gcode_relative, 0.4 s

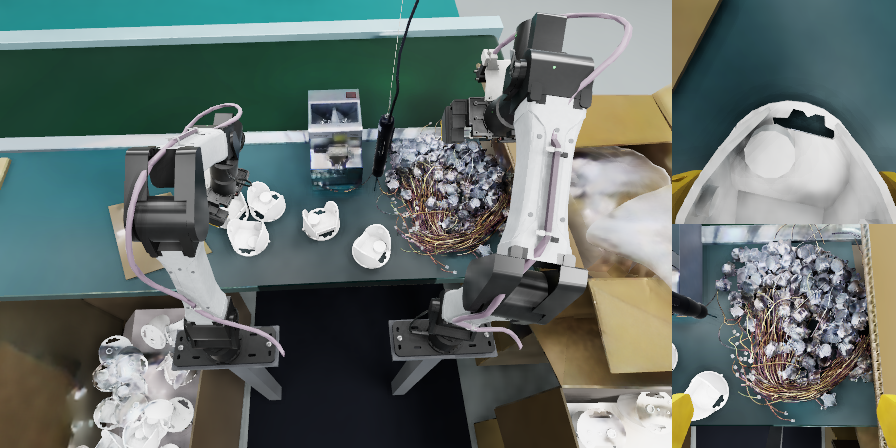R 279 -269 321, 48 0 -88, -2 -100 -1, 94. L 330 247 45, 6 24 -97, 95 -32 -2, 83. Camera -199 -1 865, 49 -1 -87, -4 -100 -1

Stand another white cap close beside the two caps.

T2 G91 G1 X0.1 Y1.6 Z-1.1 A-0.1 B-0.5 C-0.1 S75.8
